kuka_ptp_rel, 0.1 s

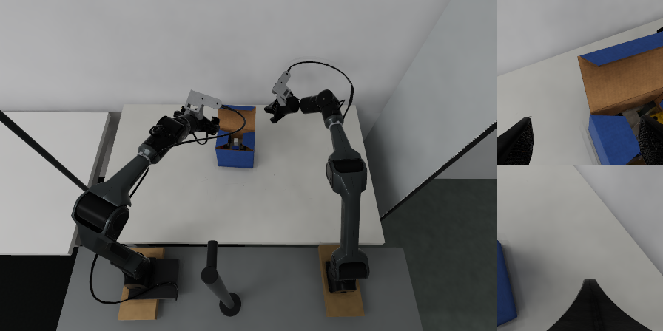R joints 2 140 -126 51 62 -80, 556 -83 141, 33 68 -66, 90 -44 0, 0. L joints -28 91 -79 10 32 -11, 429 125 245, 69 -25 -67, -36 -93 -2, 79. Camera -160 -27 1014, 48 1 -88, 3 -100 0

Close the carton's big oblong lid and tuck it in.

R: PTP_REL {A1 0.01, A2 -0.45, A3 0.97, A4 0.23, A5 -0.37, A6 -0.47}
L: PTP_REL {A1 2.81, A2 -2.02, A3 2.71, A4 -7.23, A5 -0.10, A6 9.34}
L: GRIP(79.6)
